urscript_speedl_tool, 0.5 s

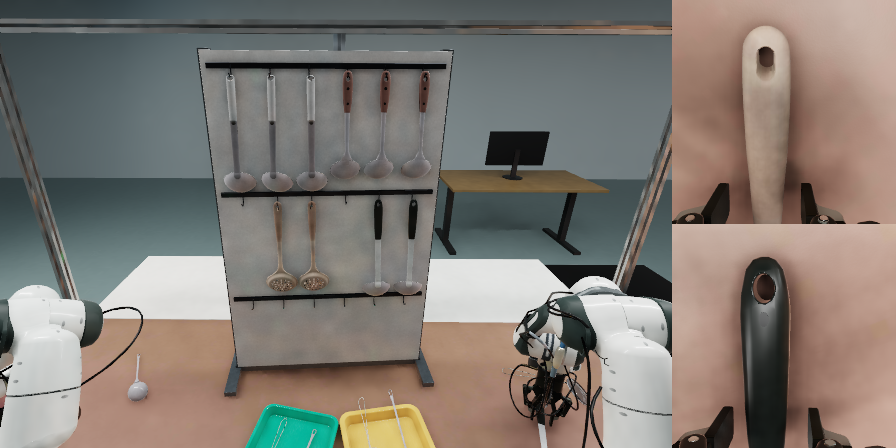R 662 1037 866, -12 96 -26, 90 0 -43, 51. L -912 1039 734, 18 97 -16, 64 1 77, 49. Camera 1057, 0 38 92, 100 0 0

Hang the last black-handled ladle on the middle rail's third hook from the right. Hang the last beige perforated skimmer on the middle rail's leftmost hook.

speedl(in_tool([0.000, 0.001, 0.002, 0.00, 0.00, 0.00]), a=5) # right
rq_move(107) # right
speedl(in_tool([0.000, 0.000, -0.001, 0.00, 0.00, 0.00]), a=5) # left
rq_move(114) # left
